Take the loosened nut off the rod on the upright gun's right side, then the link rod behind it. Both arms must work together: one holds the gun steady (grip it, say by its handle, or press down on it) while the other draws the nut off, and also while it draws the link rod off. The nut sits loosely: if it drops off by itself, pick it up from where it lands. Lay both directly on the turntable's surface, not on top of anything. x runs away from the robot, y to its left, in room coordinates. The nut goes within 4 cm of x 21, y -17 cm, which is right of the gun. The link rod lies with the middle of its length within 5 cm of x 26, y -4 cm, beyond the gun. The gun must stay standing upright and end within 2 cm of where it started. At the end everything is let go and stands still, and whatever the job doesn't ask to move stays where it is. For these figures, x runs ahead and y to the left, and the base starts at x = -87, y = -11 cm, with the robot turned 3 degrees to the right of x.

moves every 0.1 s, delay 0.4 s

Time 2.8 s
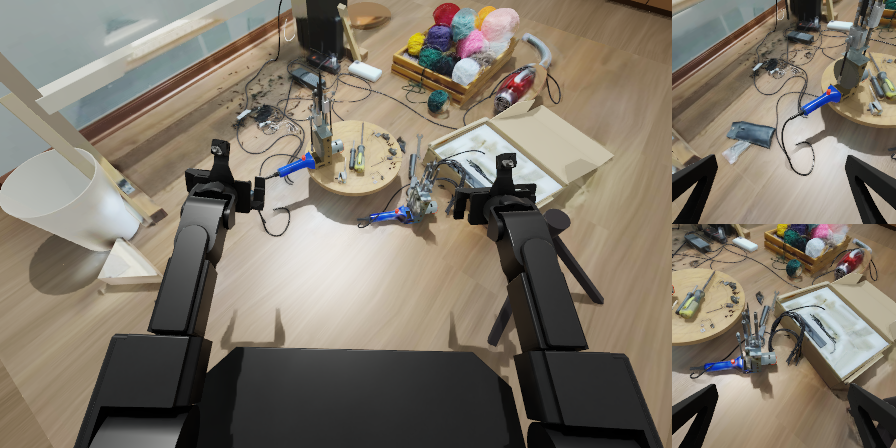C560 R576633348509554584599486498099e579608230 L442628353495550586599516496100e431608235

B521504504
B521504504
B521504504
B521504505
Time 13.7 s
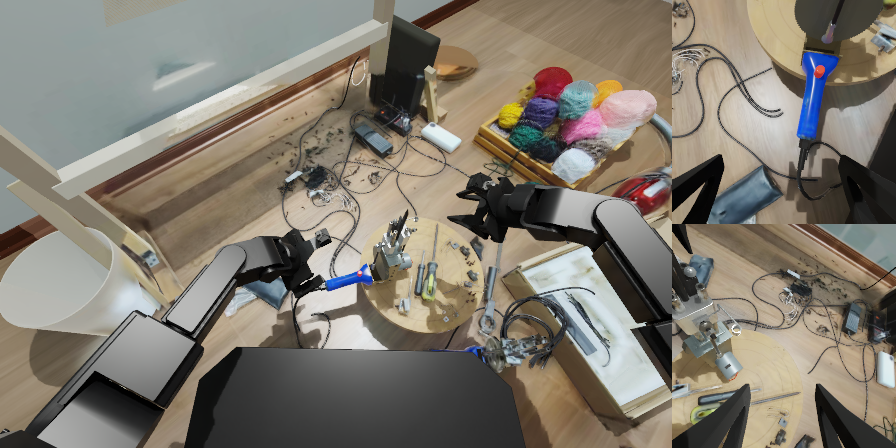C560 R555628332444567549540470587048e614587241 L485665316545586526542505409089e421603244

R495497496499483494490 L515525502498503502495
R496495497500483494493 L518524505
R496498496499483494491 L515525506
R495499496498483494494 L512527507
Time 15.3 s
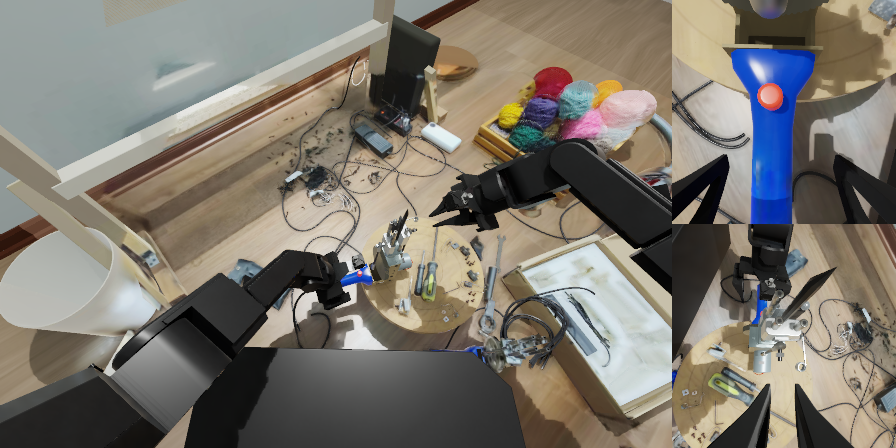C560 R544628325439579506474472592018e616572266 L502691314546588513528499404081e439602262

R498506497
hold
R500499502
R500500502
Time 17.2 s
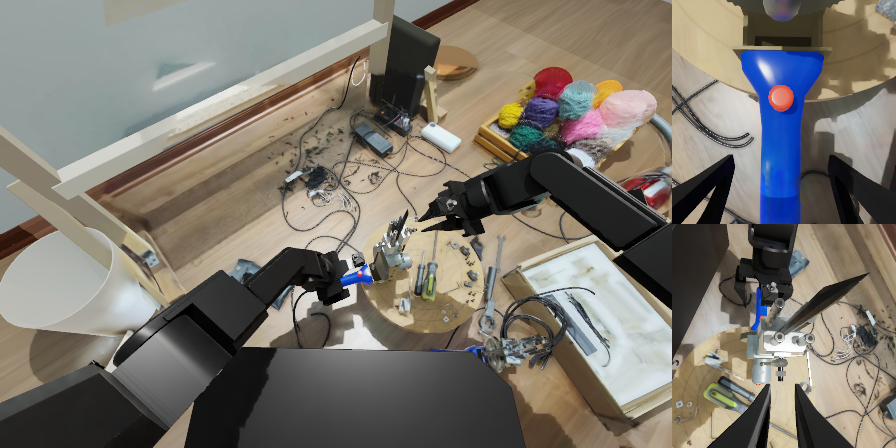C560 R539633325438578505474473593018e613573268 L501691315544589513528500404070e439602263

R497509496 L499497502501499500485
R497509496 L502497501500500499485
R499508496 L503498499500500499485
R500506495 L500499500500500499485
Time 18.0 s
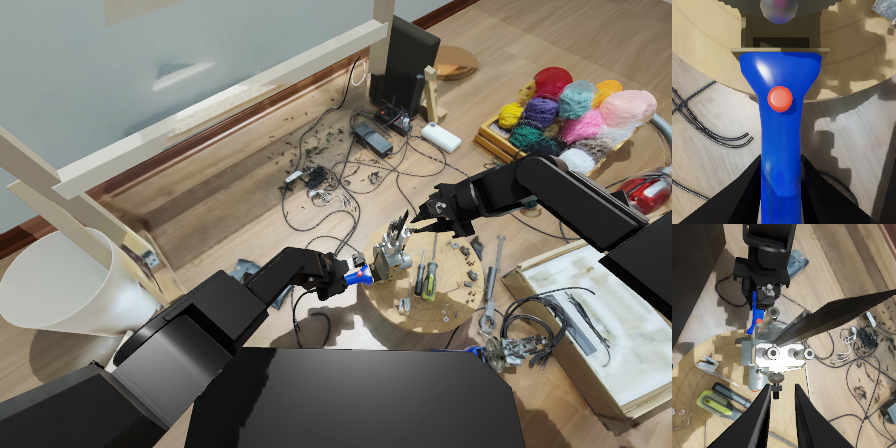C560 R537636325438578506474473593018e611575270 L501691314544589512527500404027e439602263

R501504496 L501498500
R501504496 L501498501
R501502498 L501498501
L501498501
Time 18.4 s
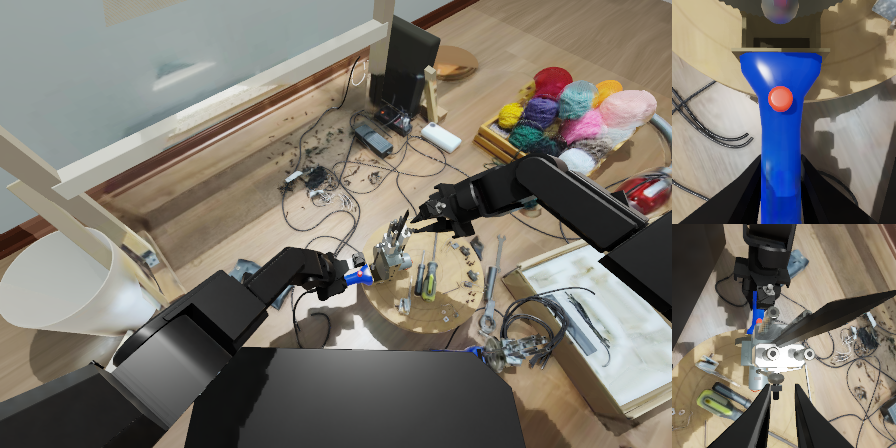C560 R537636325438579506474473593018e611575270 L501690315545589512527500404027e439602263

L501499501
L502499500
L501499500
hold
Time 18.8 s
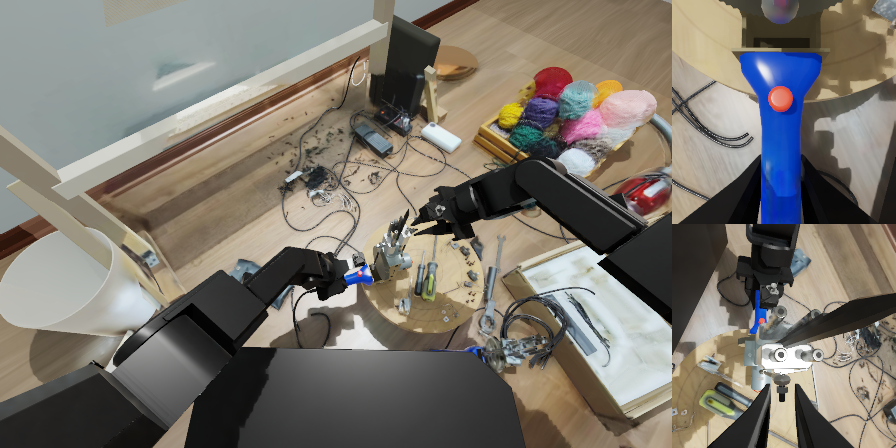C560 R537637324439579505474474593018e611575269 L501690315544589512527500404027e439602263

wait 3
R501501500
hold
R501501500499500500482
R501500499499500500482
R500500500500500500494
R500499500500500500494
R500499500500499500494
R503499501
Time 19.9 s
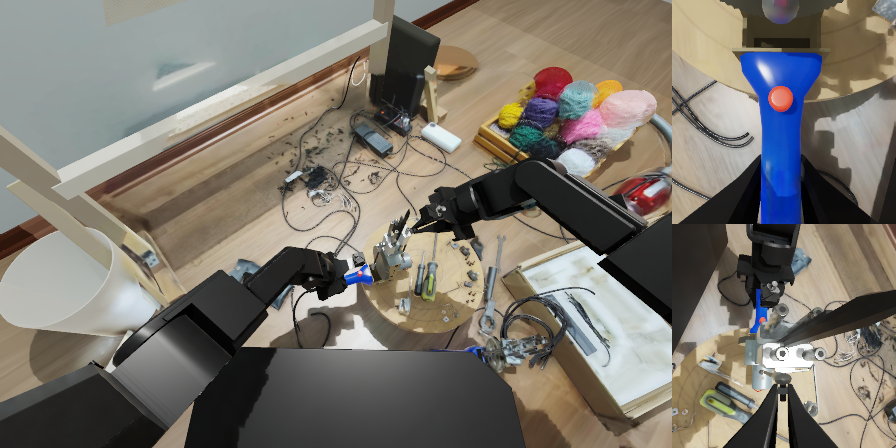C560 R537637324439579505474474593007e611575269 L501690315544589512527500404027e439602263

R505499502
R506499502
R509500503
R513499504
R517499504
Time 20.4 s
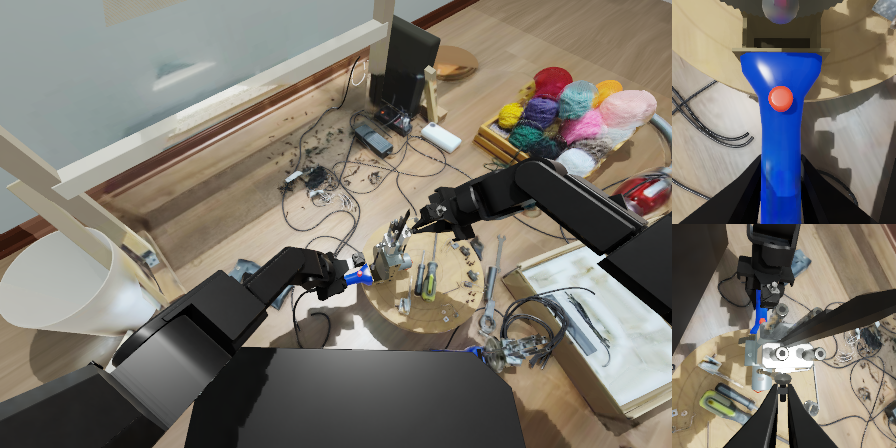C560 R537637324438578505474474593007e611575269 L501690315544589512527500404027e439602263

R520498505
R518498504
R515498504
R512495506
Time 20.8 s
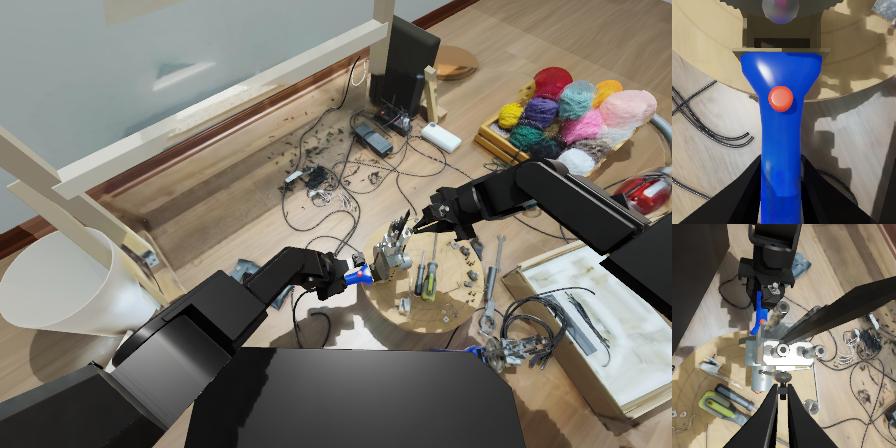C560 R538637324437577504473473593007e612574269 L501690315544589512527500404027e439602263

R511493507
R512492508
R509492509
R506493508
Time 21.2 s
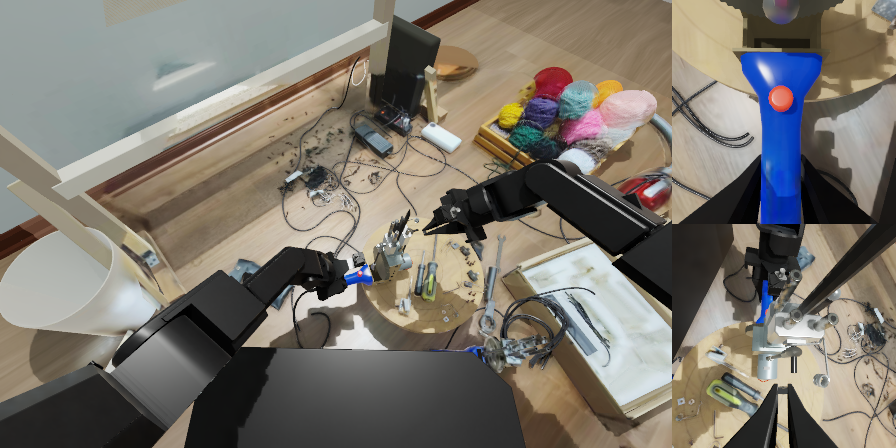C560 R543638324438578503473475593007e614573268 L501690315544589512527500404027e439602263

R504494507
R504494507
R504494507
R504494507
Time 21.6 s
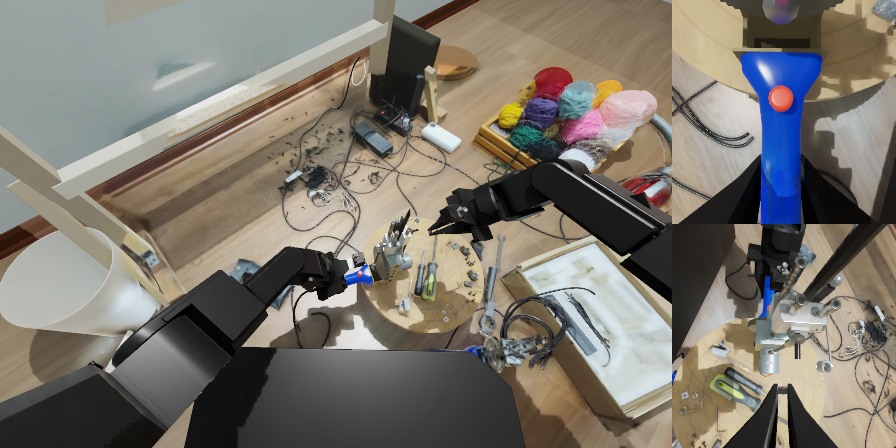C560 R545638324438578503473475593007e615571268 L501690315544589512527500404027e439602263

R503495506
R501497503
R500498502
R500499501
hold
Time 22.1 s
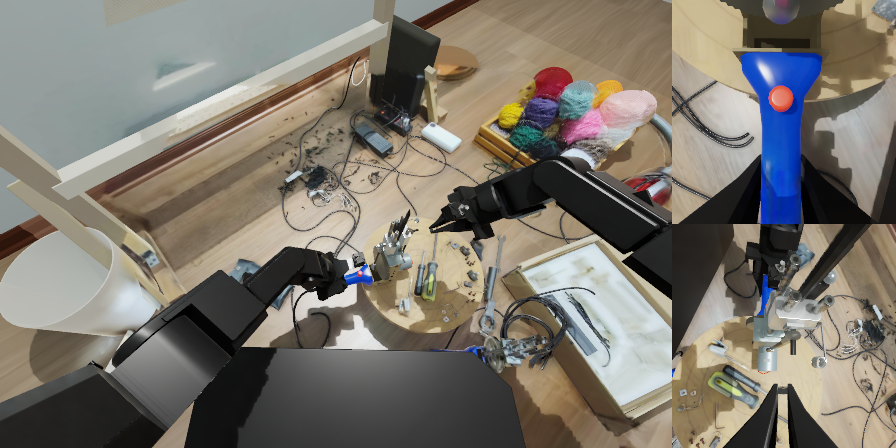C560 R546637325438579504473474593007e616571268 L501690315544589512527500404027e439602263

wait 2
R509512501499506495494
R517525502498511490494
R517532497496514491494
R514539490495514491494
R510538490495513491494
R511535492495513491494
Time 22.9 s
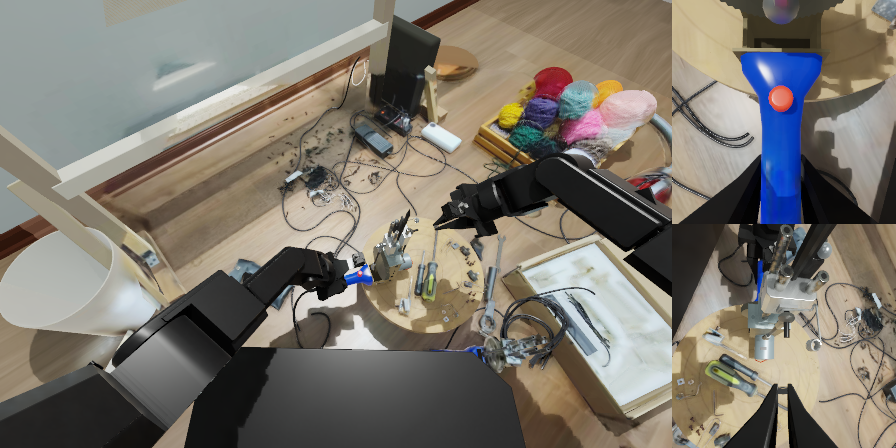C560 R550638328445583509476474594007e615571268 L501690315545589512527500404027e439602263

R512534493496513492494
R513536492495514492494
R513538490495514491494
R511538491495514491494
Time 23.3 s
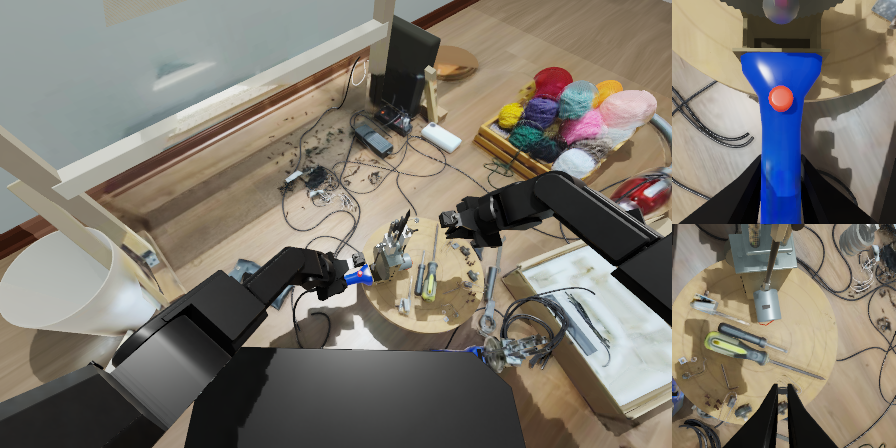C560 R560651328463592515491480598007e613577264 L501690315545589512527500404027e439602263

R509538489495513491494
R508538489495513491494
R503540488496508495494
R499540488497503500494
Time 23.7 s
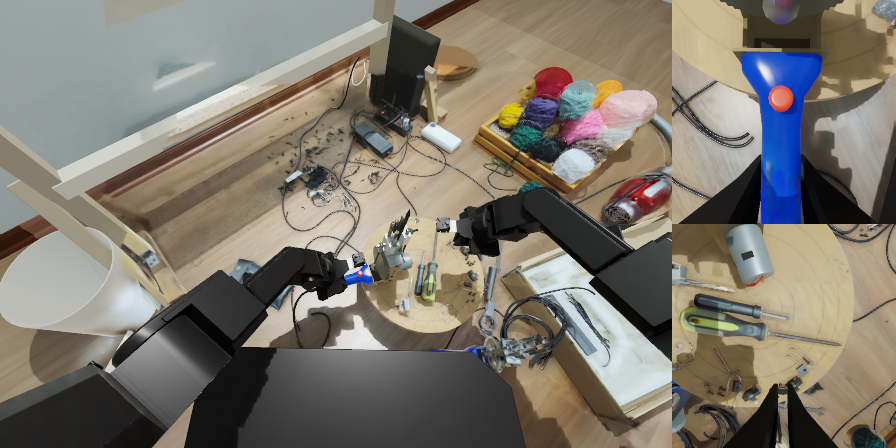C560 R568663329482597518508483598007e609582263 L501690315545589512527500404027e439602263

R500536487496500500494
R500528491497500500494
R498516499
R496511501
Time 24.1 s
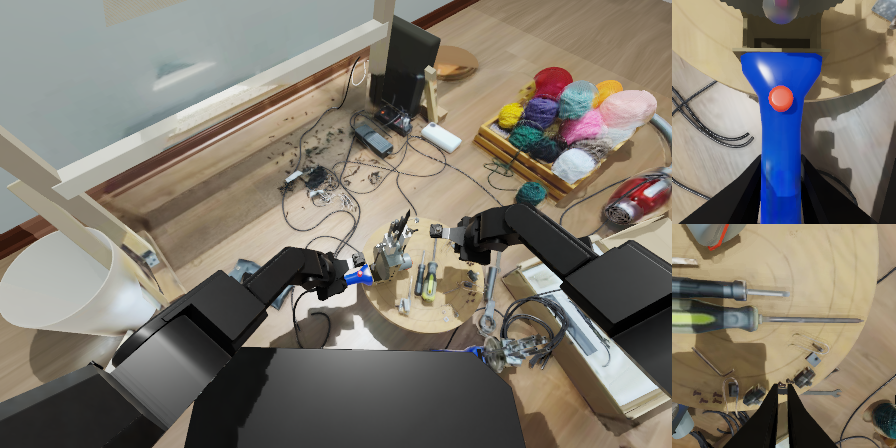C560 R573675329494598518520483596007e603587264 L501690315545589512527500404027e439602263

R494512499
R493512497
R492510497
R494508499
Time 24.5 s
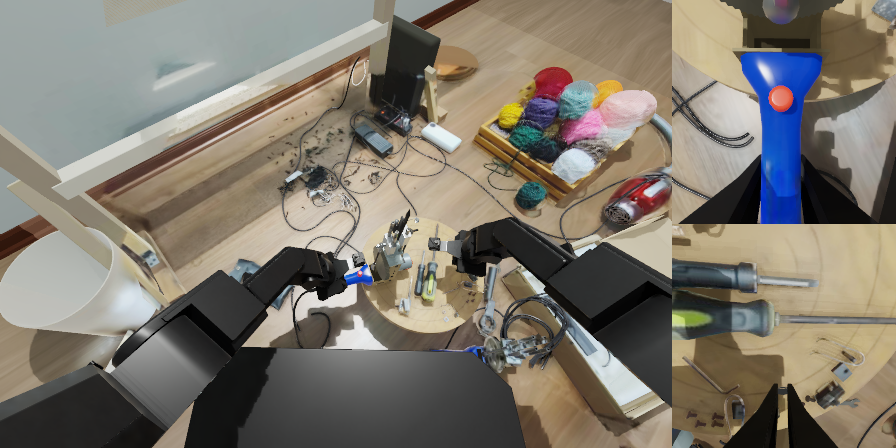C560 R574685327494599516521485597007e599588266 L501690315545589512527500404027e439602263

R494507500
R493508500
R493508499
R493505499
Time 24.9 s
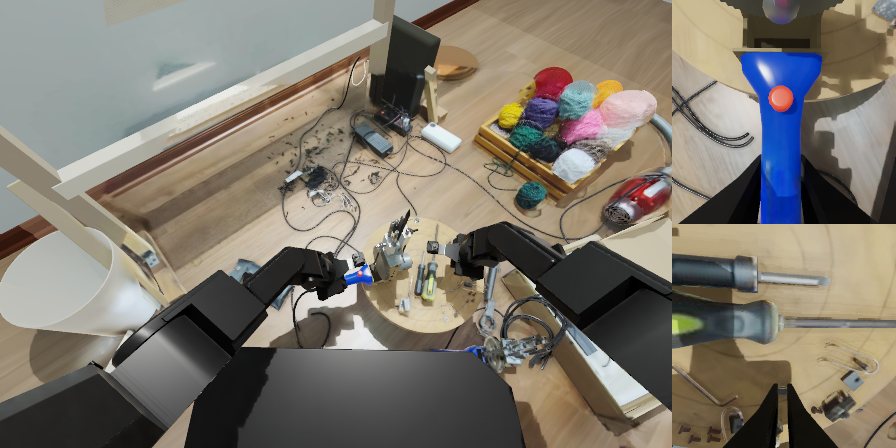C560 R575689326494599516521486597007e596588268 L501690315545589512527500404027e439602263

R493502499
R493500500
R492500500
R492500500
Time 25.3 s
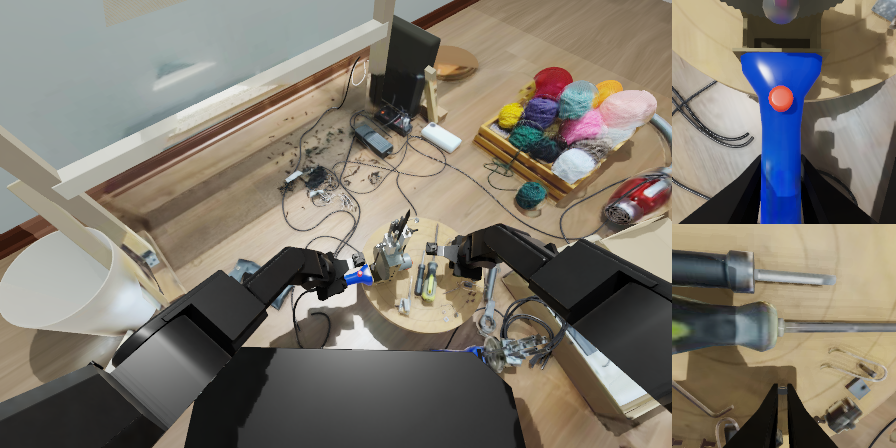C560 R575692326494599516521486597007e594588270 L501690315545589512527500404027e439602263

R492500500
R493500501
R494500500
R498500500
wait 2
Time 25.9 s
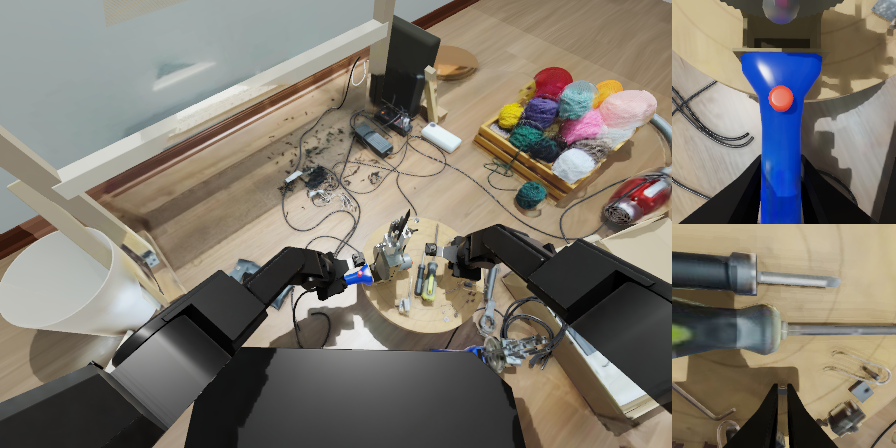C560 R574692326494599515521486597007e593588270 L501690315545589512527500404027e439602263

R500499500500500500514
R500500500500500500513
R500500500500500500510
hold
hold
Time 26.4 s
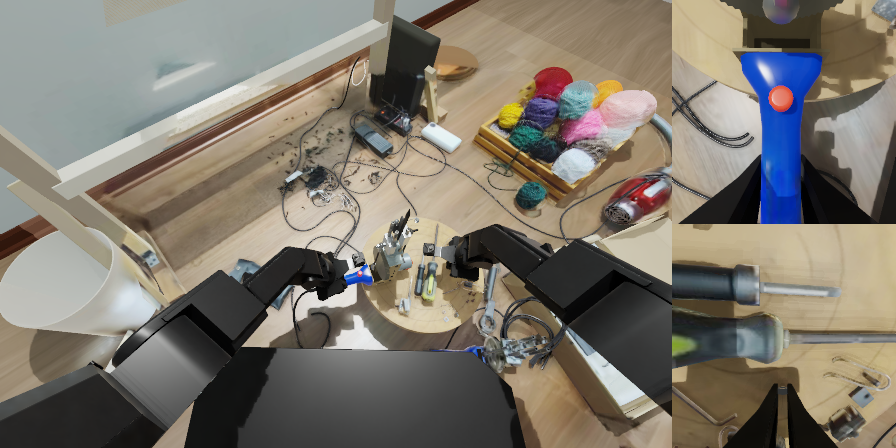C560 R573692326494599516521486597007e593588270 L501690315545589512527500404027e439602263

hold
R498479500
R496459500499500501500
R488457505503497513500
